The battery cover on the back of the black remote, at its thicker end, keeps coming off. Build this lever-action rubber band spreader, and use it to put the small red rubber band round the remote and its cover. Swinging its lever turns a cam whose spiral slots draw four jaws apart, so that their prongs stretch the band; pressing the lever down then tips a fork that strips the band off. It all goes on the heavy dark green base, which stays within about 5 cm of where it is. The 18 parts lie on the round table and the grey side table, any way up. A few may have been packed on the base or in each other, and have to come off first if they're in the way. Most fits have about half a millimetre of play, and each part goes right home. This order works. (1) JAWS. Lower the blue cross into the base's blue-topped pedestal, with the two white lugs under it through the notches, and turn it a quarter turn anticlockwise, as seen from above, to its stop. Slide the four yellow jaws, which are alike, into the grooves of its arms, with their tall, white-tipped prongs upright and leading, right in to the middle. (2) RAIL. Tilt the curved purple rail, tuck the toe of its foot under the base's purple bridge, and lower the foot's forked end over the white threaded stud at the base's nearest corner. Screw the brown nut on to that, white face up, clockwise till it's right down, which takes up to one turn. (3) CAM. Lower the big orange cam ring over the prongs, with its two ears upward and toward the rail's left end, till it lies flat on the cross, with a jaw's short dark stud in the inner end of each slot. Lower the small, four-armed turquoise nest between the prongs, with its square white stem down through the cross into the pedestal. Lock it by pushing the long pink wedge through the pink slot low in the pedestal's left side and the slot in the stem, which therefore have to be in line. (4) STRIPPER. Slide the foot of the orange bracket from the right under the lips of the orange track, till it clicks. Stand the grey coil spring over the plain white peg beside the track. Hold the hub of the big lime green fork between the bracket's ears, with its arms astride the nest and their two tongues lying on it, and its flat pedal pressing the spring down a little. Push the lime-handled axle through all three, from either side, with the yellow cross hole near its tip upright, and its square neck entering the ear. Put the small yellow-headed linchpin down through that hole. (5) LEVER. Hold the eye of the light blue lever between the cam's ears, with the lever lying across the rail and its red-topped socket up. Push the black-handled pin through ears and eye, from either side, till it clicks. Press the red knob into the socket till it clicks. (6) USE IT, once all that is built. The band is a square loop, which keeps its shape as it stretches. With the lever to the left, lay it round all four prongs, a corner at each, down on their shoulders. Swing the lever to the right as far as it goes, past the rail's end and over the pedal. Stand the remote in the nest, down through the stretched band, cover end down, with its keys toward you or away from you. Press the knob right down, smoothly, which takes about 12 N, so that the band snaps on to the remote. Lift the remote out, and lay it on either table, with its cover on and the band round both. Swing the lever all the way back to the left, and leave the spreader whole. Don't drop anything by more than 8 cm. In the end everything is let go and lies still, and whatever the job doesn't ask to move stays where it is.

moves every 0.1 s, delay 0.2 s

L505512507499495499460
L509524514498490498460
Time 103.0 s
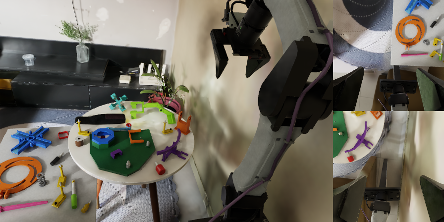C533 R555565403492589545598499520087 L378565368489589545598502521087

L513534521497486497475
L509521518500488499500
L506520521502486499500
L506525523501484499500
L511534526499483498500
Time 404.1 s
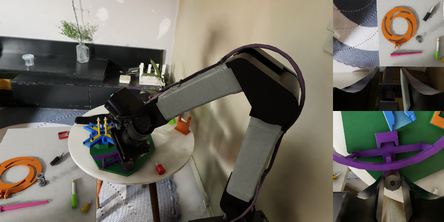C533 R486632380470584545582499557028 L394584368491591541598501518035

R502502498498503500490
R502502498
R502502497
R502502497
R502502497
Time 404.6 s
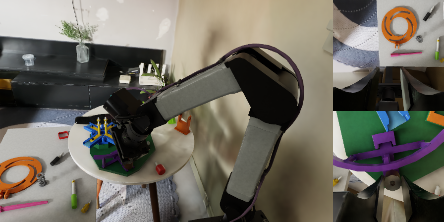C533 R486632380472584546585500552028 L394584368491591541598501518035

R502502497499499499518
R502502498499499499518
R502502499500499499516
R500500500501496499500
R500499501502496499500
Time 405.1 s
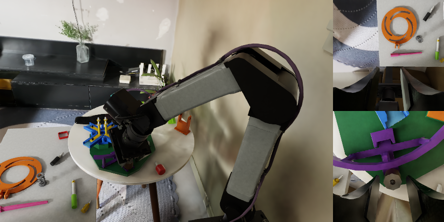C533 R486633379473585545587501550044 L394584368491591541598501518035

R500499502502496499500
R500499502502497499500
R500499502502497500500
R499499501
R499499501
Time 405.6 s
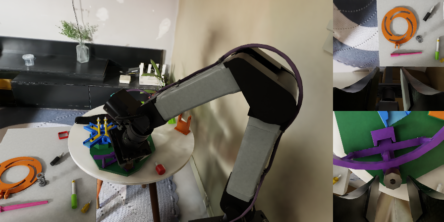C533 R486633379473585544586501551044 L394584368491591541598501518035

R499498501
R498498501
R498498501
R497497501
R498497501
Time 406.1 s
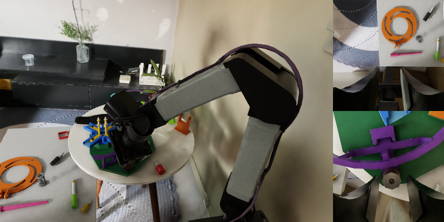C533 R487634379473586544585499553044 L394584368491591541598501518035

R498497501
R499497501
R499497501
R499498501
R500498501
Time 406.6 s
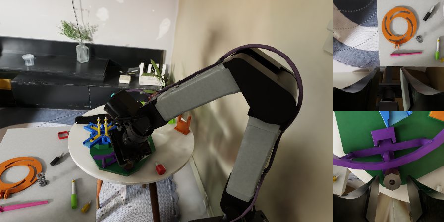C533 R486634379472585545585500553044 L394584368491591541598501518035

hold
hold
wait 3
R502493497 L503514497
R504486494500501500500 L505529494499501500500
R507479491 L507541492498501500500
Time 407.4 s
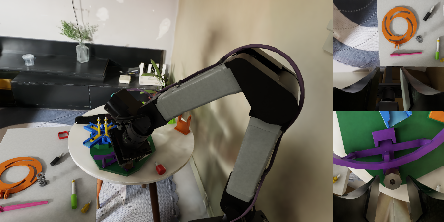C533 R486633379472585545585500553044 L394584368491591541598501518035

R508483490500501499500 L506530498
R508478492500502498500 L507529503502502500500
R508472495499503497500 L506531503504502500500
R507464496499503497500 L508539499
R506468498500503498500 L507529501503501500500
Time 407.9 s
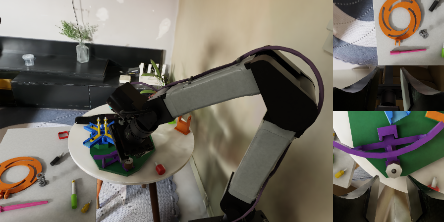C533 R487627377468583546584502554044 L395596364493593536599501516035

R517473501499505496500 L507528503503501500500
R528477505498506494500 L507531504503501500500
R533473510497508494500 L508540499
R528475510498507496500 L507531500
R530477509497506496500 L506529502503500500500
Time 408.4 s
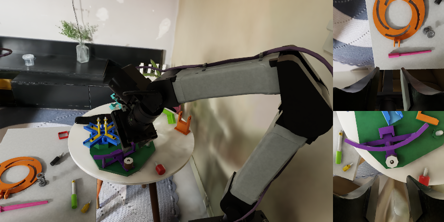C533 R489614377469583546586503552044 L398613360494594534599501514035

R534481508496505495500 L506531504504500500500
R539478511495505494500 L507539500
R531481508496503495500 L506531500502500500500
R530481506496502496500 L506531502502500501500
R532482505495502495500 L506534503502500501500
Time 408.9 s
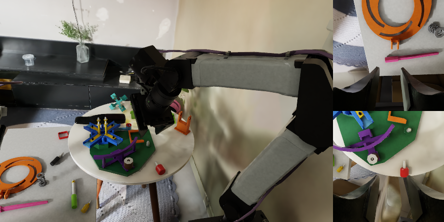C533 R499606383475584548590503543044 L400626357495594533599501512035

R537479508495504495500 L508544497500501500500
R529481506496503496500 L505537497
R531482505495502496500 L503520503
R534482505495503496500 L501507508504499501500
R540479509495504496500 L501504506
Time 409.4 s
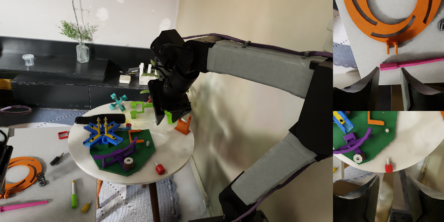C533 R511598388480585548594502535044 L403640353496595531599501510035

R529484504495502496500 L501505501
R529485503495501496500 L501505499
R532486504494502496500 L501505498
R537485507494503497500 L500504497
R529489505494502497500 L500504497
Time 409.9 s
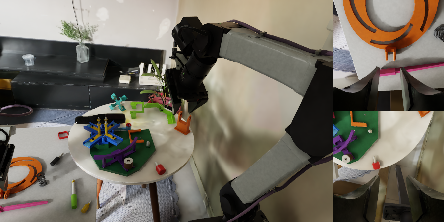C533 R522592393485587548596501529044 L403640356496594535599500510035

R522493501493500497500 L500503498
R518496500493499497500
R519497502493501497500
R517497502493501497500
R513498501494500498500
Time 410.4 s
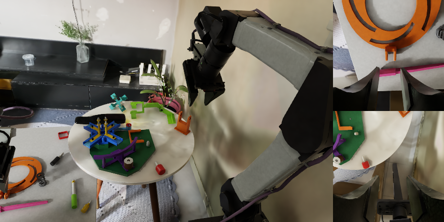C533 R533586396488587547597501523044 L403641355495594534599501511035

R511499500494500498500
R510499499494500498500
R509499500494500498500
R509499501494500499500
R509500500494500499500
